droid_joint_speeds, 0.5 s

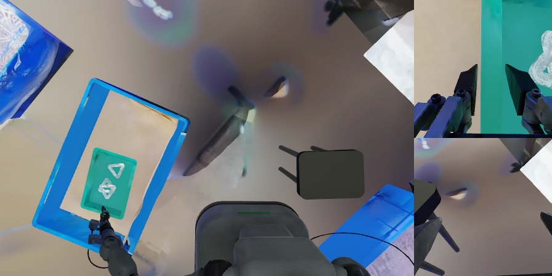R joints -126 39 109 92 42 -22 -75, 295 -584 542, 73 38 -57, 46 -89 0, 101. L joints -70 39 146 -44 -115 10 14, -1 805 50, 35 39 -85, 92 -30 25, 29. Camera 548 275 1615, -10 -3 -99, 0 -100 3

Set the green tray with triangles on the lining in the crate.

[0.00, 0.00, 0.00, 0.00, 0.00, 0.00, 0.00, 0.00, 0.91, -0.01, -0.59, -0.75, -0.21, -0.11, -0.17, 0.70]
